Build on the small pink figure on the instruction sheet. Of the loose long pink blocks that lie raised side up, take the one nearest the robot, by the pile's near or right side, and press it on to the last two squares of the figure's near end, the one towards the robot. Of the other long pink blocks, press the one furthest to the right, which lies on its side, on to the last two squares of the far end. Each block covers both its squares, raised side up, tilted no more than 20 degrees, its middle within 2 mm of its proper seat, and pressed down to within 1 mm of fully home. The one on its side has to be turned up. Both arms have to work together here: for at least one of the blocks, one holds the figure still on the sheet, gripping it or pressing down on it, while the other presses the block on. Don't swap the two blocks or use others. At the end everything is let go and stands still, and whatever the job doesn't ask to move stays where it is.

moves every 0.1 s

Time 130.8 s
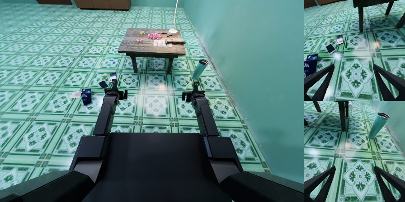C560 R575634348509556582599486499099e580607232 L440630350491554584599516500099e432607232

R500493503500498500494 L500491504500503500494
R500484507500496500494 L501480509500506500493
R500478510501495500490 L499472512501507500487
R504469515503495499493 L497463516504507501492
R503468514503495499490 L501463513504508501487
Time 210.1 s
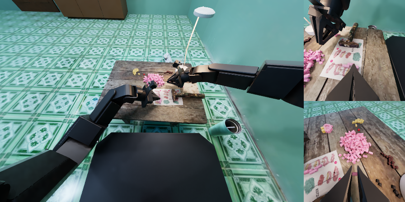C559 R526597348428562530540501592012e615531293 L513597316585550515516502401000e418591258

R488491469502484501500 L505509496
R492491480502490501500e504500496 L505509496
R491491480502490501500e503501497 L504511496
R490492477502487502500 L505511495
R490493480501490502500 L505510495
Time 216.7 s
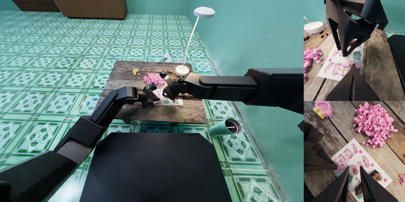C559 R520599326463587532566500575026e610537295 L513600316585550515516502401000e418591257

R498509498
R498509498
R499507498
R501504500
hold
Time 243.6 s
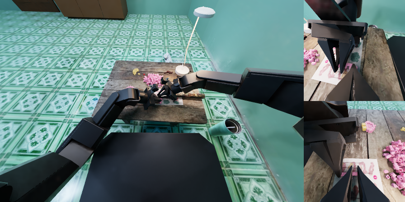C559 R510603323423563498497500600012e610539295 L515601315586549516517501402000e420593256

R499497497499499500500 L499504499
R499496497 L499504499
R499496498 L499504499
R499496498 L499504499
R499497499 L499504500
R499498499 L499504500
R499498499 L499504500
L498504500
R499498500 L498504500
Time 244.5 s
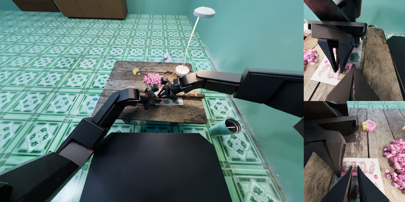C559 R510603322423564497497500600012e610539295 L516601314586549515517501401000e420593256

L498504500
L498504500
L498504500
L498504500
R499500500 L498504500
R499501501 L498504500
R499502501 L498504500
R500504501 L498504500
R501504502 L498504500
R501503502 L498504500
R502503502 L498504500
R502503502 L498504500
R502503502 L498504500
R501502502 L498504500
L498504500
L498504500
L498504500
L498504500
R501502501 L498504500
R501502501 L498504500
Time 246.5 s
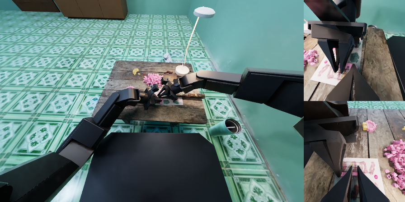C559 R510603322423563497497500600012e610539295 L516601314586549515517501401000e420593256

R501503501 L498504500
R501503500 L498504500
R501503501 L498504500
R501503500 L498504500
R501503501 L498504500
R501503500 L498504500
R501503500 L498504500
R501503500 L498504500
R501503500 L498504500
R501503500 L498504500
R501501500 L498504500
R501500500 L498504500
R501500500500500500515 L498504500
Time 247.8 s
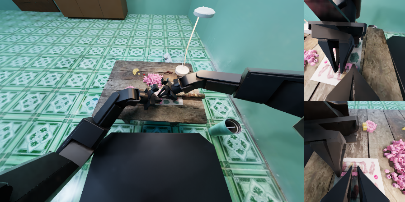C559 R510603322422563497496500600014e610539295 L516601314586549515517501401000e420593256

R500500500500500500515 L498504500
R499499500500500500510 L498504500
L498504500
L498504500
L498504500
R499498500 L498504500
R499498500 L498504500
L498504500
L498504500
L498504500
L498504500
L498504500
L498504500
L498504500
R500498500 L498504500
R499496500 L498504500
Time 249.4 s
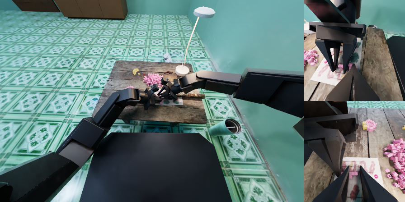C559 R511603322423564497497500600026e610539295 L516601314586549515517501401000e420593256

R499493500 L498504500
R499489500 L498504500
R498484499 L498503500
R498480499 L498503500
R504480501 L499501500
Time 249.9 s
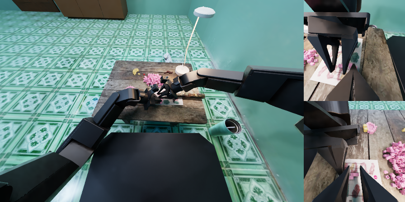C559 R510599322424564496496501600026e610537295 L516601314586549515517501401000e420593256

R510481502 L500499500
R513482503 L500495500
R512482502 L500490500
R511482501 L500484500
R511481501 L500478501
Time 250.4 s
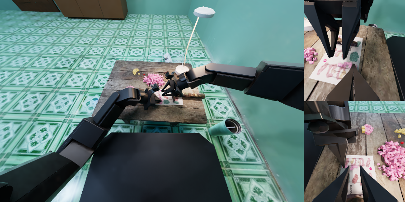C559 R516594322424564496496501600026e615533293 L515601314584552514518498402000e420593256

R507486501 L492475501503501499500
R502491501 L485474502504501498500
R499494500 L480475505505500499500
R499495499 L484481506505499499500
R499495500 L488479507505499498500
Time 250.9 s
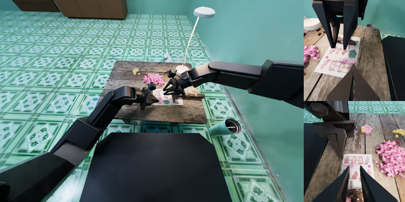C559 R518592322424564497497501600026e616531292 L511598312585552512517496402000e416591256

R499495500 L489479506504499498500
R499496500 L487479506505499499500
R500497500 L487480507505499499500
R500498501 L489480506504500498500
L489480506504499499500
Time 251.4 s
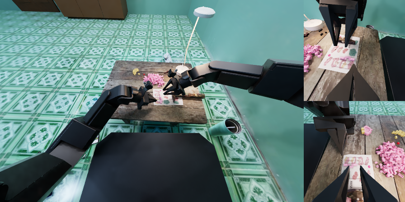C559 R517591322423564497496500600026e616531292 L508596312585552512516495401000e413590255

L488481507505499499500
L491480507505499498500
L493483507505499498500
L496483506505499498500
L496483506504499499500
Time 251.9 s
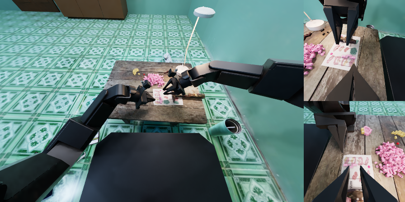C559 R517591323423564497496500600026e616531292 L506595312584552512517496402000e412589255

L496484505504500499500
L497484505504500498500
L497488506504499499500
L498493502
L499496501
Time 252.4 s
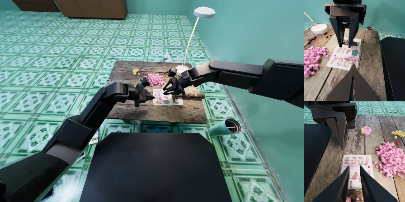C559 R517591323423564497496500600026e616531292 L505591313585550514517499401000e411588256

hold
hold
hold
hold
hold
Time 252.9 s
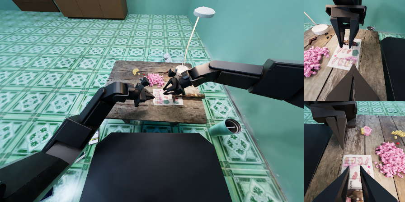C559 R517591323423564497496500600026e616531292 L505591313585550515517500402000e411588256

hold
hold
hold
hold
hold
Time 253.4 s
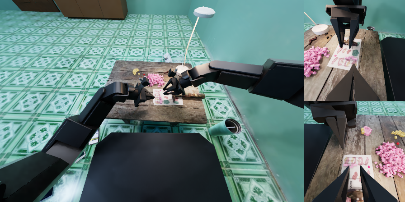C559 R517591323423564497496500600026e616531292 L505591313585550515517500402000e411588256

hold
hold
hold
hold
hold
